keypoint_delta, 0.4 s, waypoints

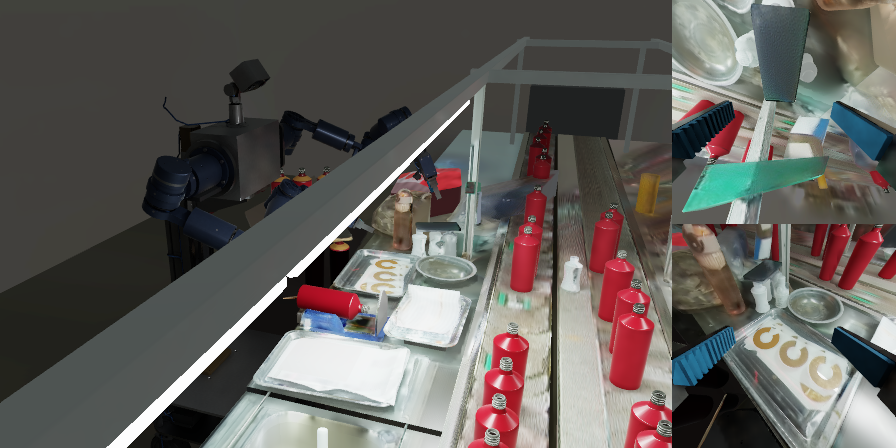R 92 683 1862, 77 53 35, 41 0 -91, 92. L 363 635 2079, 39 92 -2, -7 5 100, 92. Camera 881, 0 34 94, 100 0 0

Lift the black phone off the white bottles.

R500500500498500504502500496 L551599485523484511518496511
